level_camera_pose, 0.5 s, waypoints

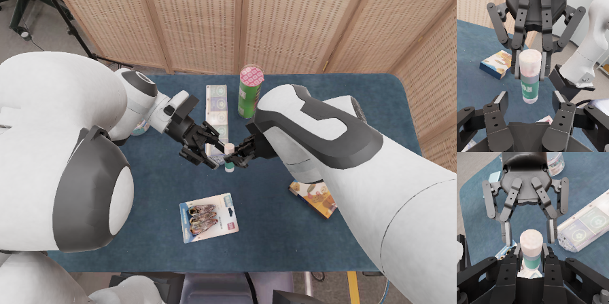R 6 657 260, -68 73 5, 46 38 81, 24. L -34 683 265, 78 37 -51, -36 -41 -84, 58. Camera 862, -1 93 38, 100 1 0
R501664315432573505546538581024 L492671316578537449464459416058

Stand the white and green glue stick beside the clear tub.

R502664315432573505546538581000 L497673313579536450464461415058
